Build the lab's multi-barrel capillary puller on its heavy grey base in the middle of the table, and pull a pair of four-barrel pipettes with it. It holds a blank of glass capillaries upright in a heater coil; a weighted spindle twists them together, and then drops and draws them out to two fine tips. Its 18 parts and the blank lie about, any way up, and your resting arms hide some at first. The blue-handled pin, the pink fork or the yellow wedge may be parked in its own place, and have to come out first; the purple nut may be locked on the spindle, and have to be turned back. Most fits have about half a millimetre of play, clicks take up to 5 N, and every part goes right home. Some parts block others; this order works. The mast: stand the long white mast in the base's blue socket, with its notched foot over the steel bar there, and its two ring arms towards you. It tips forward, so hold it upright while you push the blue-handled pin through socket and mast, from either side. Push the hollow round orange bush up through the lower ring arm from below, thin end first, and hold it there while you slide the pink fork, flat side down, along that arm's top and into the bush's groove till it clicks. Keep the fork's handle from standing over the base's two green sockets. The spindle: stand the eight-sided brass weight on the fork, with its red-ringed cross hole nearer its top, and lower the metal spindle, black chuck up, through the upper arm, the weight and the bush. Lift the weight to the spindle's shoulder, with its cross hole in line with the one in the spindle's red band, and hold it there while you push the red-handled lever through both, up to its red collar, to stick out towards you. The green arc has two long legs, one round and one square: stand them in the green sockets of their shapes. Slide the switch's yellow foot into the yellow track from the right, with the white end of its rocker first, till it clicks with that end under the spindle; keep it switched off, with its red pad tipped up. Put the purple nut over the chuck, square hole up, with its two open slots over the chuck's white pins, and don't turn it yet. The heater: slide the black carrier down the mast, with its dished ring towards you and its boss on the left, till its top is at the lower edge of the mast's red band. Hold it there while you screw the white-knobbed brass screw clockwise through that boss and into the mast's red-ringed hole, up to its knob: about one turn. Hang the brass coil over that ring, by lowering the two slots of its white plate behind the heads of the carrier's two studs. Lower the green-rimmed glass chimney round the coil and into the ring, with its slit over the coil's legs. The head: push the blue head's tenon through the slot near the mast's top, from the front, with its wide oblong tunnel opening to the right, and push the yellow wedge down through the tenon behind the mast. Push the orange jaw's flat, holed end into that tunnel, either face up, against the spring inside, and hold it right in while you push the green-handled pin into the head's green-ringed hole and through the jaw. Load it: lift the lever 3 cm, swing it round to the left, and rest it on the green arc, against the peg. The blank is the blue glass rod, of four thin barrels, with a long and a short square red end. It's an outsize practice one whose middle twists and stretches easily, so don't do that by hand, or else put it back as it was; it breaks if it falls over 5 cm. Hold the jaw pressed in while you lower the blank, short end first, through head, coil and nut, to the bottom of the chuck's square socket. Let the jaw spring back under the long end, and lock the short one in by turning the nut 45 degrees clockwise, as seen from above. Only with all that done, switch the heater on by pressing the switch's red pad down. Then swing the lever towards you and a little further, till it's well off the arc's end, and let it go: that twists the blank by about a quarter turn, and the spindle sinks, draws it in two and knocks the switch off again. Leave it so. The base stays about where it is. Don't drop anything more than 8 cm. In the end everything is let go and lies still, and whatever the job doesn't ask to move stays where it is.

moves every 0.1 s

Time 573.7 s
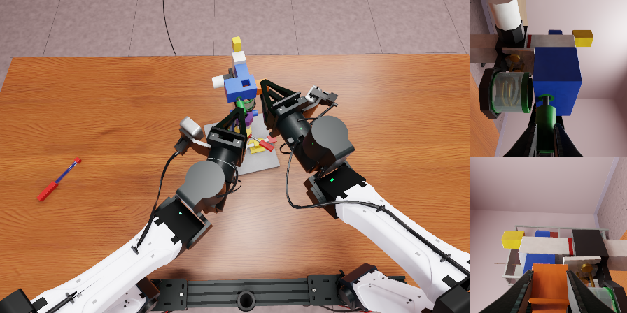C568 R514618339451497587500600503022 L504621323530498595500400498013

R490499496500495499490 L491494514500494499490
R490499496500495499490 L491494514500495499490
R490499496500495499490 L491495513500494499490
R490499496500495499490 L490495512500494499490
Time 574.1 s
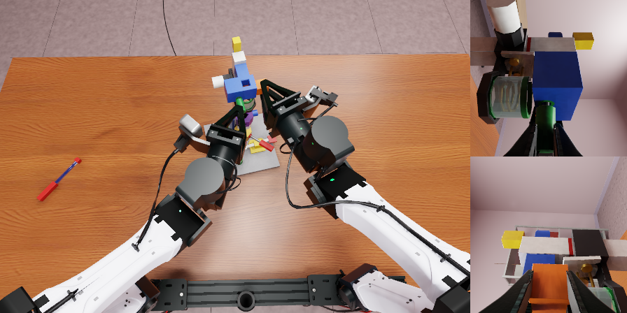C568 R514618339451497587500600503022 L503621324530498595500400498013

R490499496500495499490 L490496512500493499490
R490499496500495499490 L490496511500493499490
R490499496500495499490 L493497509500495499490
R490499496500495499490 L496497507500496499490
R490499496500495499490 L498498505500497499490
R490499496500495499490 L499498504
R490499496500495499490 L498498505
R490499496500495499490 L498498505
R490499496500495499490 L498498505
R490499496500495499490 L498498505
R490499496500495499490 L498498505
R490499496500495499490 L498498505
R490499496500495499490 L498498505
R490499496500495499490 L498498504
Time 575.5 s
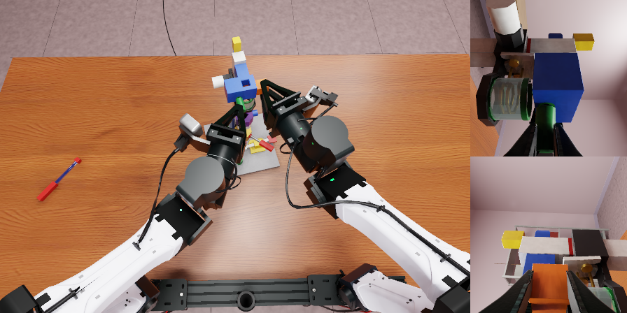C568 R514618339451497587500600503022 L503621325529498596500400498013

R490499496500495499490 L498497504
R490499496500495499490 L498498503
R490499495500495499490 L498498503
R490499495500495499490 L498497503
R490499495500495499490 L498497503
R490499496500495500490 L498497503
R490499496500495500490 L498498503
R490499495500495499490 L498497503
R490499495500495499490 L498497503
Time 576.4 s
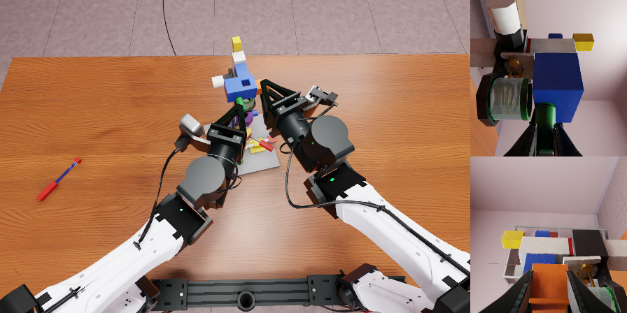C568 R514618339451498587500600503022 L503621325529498596500400498013

R490499495500495499490 L498498503
R490499495500495500490 L498498503
R490499495500495500490 L498498503
R490499495500495499490 L497496503
R490499495500495500490 L496495503
R490499495500495500490 L496495504
R490499495500495500490 L495495505
R490499495500495500490 L495496505
R490499495500495500490 L494496506
R490499495500495500490 L493496507501496499490
R490499495500495500490 L491496507501496499490
